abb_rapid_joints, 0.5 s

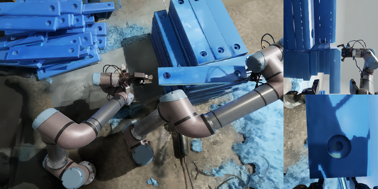R joints 9 -56 35 -71 -91 29, 241 -899 386, -2 -5 -100, 94 -33 0, 46. L joints 41 -57 94 -216 -148 91, 377 -370 378, -30 -95 0, 0 0 100, 57. Camera 58 -217 1265, 27 -8 -96, -30 -95 0
T_ROB_R: MoveAbsJ [9.2,-55.8,34.7,-71.5,-91.3,29.2], vmax, fine, tool0;
T_ROB_R: g_MoveTo 46.1;
T_ROB_L: MoveAbsJ [40.6,-57.2,93.8,-216.5,-147.9,90.5], vmax, fine, tool0;
T_ROB_L: g_MoveTo 56.5;

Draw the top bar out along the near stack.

T_ROB_R: MoveAbsJ [8.8,-56.2,35.3,-70.6,-90.8,30.0], vmax, fine, tool0;
T_ROB_R: g_MoveTo 45.5;
T_ROB_L: g_MoveTo 55.9;
